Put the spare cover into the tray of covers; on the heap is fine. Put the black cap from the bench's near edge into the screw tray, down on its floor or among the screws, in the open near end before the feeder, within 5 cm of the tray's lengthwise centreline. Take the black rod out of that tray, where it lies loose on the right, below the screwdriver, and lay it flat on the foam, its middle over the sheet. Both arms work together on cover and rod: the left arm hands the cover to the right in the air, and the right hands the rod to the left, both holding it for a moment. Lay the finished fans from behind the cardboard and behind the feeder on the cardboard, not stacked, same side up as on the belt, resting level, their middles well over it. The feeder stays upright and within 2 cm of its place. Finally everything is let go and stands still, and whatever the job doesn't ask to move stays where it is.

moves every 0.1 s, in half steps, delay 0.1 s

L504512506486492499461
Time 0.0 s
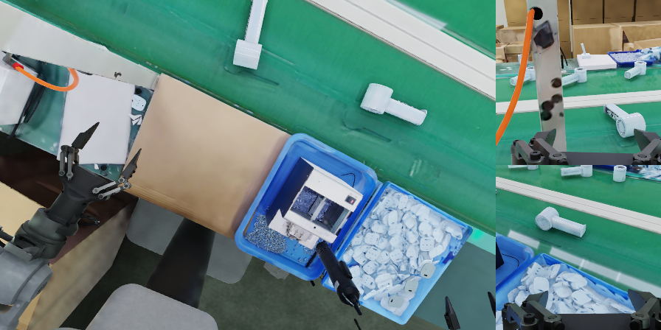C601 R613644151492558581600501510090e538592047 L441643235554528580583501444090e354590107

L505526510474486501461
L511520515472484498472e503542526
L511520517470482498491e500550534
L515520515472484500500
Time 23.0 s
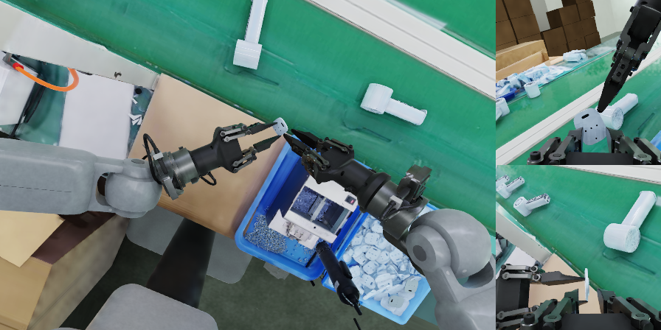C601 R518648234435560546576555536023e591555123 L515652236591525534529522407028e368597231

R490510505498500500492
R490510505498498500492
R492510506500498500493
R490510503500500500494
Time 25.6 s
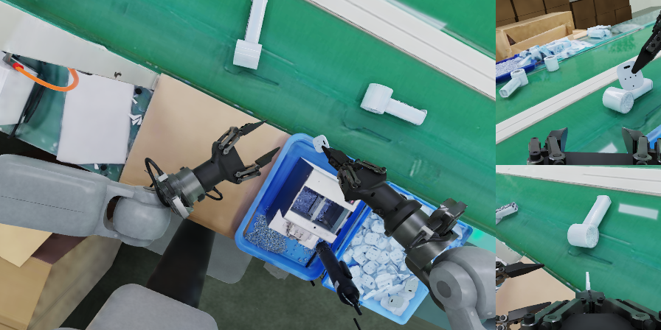C601 R536648228447565555584548525002e590554106 L513655233580535548545518412064e372604229

R575502476500520492500 L511520491492482506500
R547500485500514494500 L502516498494488506500
R545500480500514494500 L502516496494490506500e517528483
R555502475502516492500 L502520500494484508500e525538477
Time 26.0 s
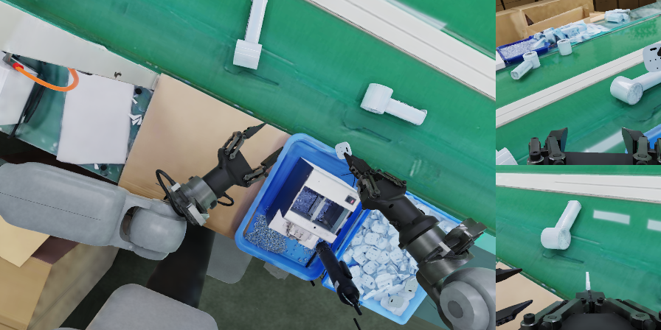C601 R546649224455567560588544516002e589555097 L514658232574540554552515416064e378609228

R570504468503520490500 L506524494490480507500
R543502478500514496500 L504514498494488504500
R539502474500512494500 L504514500494490506500
R552506465501516490500 L500522504494484508500
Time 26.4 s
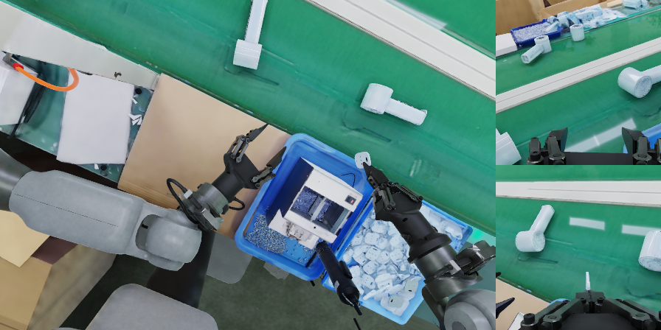C601 R557650219466568564592540507002e585557088 L515660232567545559560513421064e383616224

R561508455501520488500 L506520500492480508500
R538504472500512494500 L500518498494488506500
R532504468500512494500 L502514504496488506500e518528471
R541510454501516488500 L497522510494484508500e524534463
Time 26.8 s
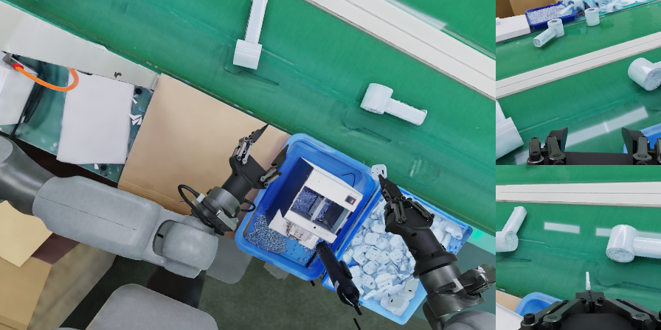C601 R566651213477571567594533498002e581558078 L516663232558551564568513428064e390621221

R547514442501518488500 L504522508490482507500
R526510461498512494500 L498516508494488506500
R524512457498512492500 L499512512494488506500
R527514445499512488500 L493520520492482508500
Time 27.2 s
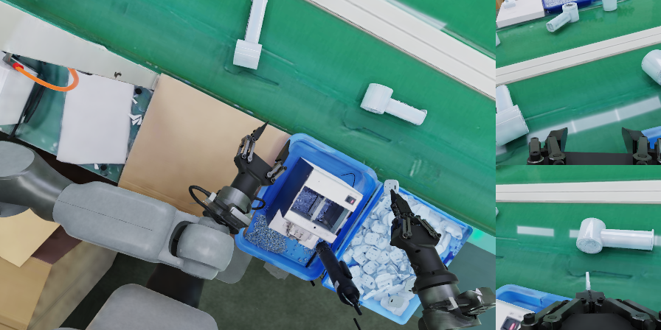C601 R574654204490572569596525488002e575560068 L517666234549556567575512435064e395626215

R534520432499516488500 L499518524492480508500e532524468
R520514457500510494500 L495516516496488506500e518518473
R515516453498510492500 L493516522494488506500
R521516443499512488500 L488518535492484508500
